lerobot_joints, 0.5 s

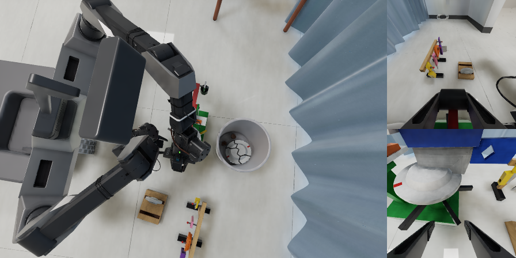R joints 52 154 -51 -73 -48 22, 225 -38 171, 57 1 -82, 4 -100 1, 50. L joints -47 139 -103 5 -8 57, 310 -120 284, -5 -63 -77, -100 7 0, 36. Camera 365 -89 1080, -2 16 -99, 99 15 0
{"right_j1.pos": 52.2, "right_j2.pos": 154.5, "right_j3.pos": -51.0, "right_j4.pos": -72.8, "right_j5.pos": -47.7, "right_j6.pos": 22.0, "right_grip.pos": 53, "left_j1.pos": -46.8, "left_j2.pos": 139.0, "left_j3.pos": -102.6, "left_j4.pos": 5.0, "left_j5.pos": -8.0, "left_j6.pos": 56.7, "left_grip.pos": 38}

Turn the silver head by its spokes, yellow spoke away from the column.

{"right_j1.pos": 49.9, "right_j2.pos": 155.1, "right_j3.pos": -51.4, "right_j4.pos": -74.1, "right_j5.pos": -45.8, "right_j6.pos": 20.7, "right_grip.pos": 53, "left_j1.pos": -46.5, "left_j2.pos": 139.6, "left_j3.pos": -102.5, "left_j4.pos": 4.1, "left_j5.pos": -8.6, "left_j6.pos": 56.8, "left_grip.pos": 0}
